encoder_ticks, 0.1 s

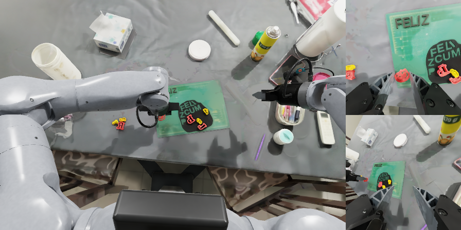R joints -18 -3 -3 -103 97 45 14, 390 -287 161, 31 49 -82, 29 -87 -41, 42. L joints 19 -56 10 -103 -157 13 74, 325 59 52, -2 0 -100, 8 -100 0, 33. Camera 103 0 825, 28 2 -96, 5 -100 0
1848,2017,2015,872,3153,2558,2203,42,2263,1412,2159,878,260,2194,2888,33

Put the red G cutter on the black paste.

1848,2017,2015,872,3153,2558,2203,42,2244,1267,2172,965,239,2198,2895,26
